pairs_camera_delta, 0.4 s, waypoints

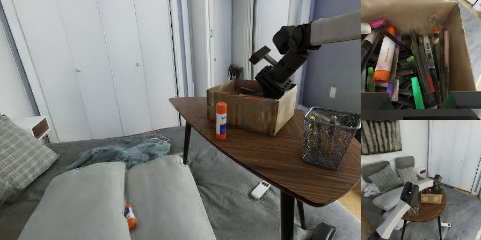R 309 -58 756, -31 54 78, 64 -49 60, 23. Camera 304, -6 -92 -39

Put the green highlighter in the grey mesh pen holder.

position x=-3 y=-2 z=-2 rotation rx=-0.2 ry=+0.0 rz=+0.1 grip=-6
